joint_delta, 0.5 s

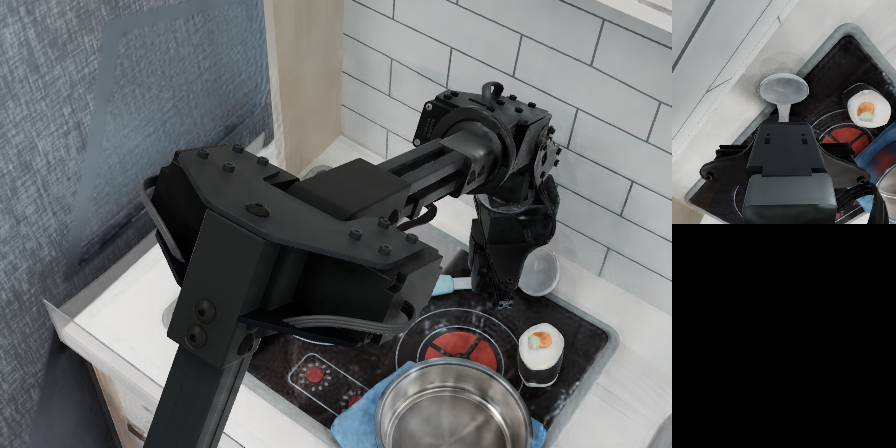R joints 4 37 -6 -1 57 51, 406 34 19, 1 1 -100, -73 -68 -1, 12. Camera 18 -133 596, 48 38 -79, 62 -78 0

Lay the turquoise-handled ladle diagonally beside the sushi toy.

R500508493500500500518
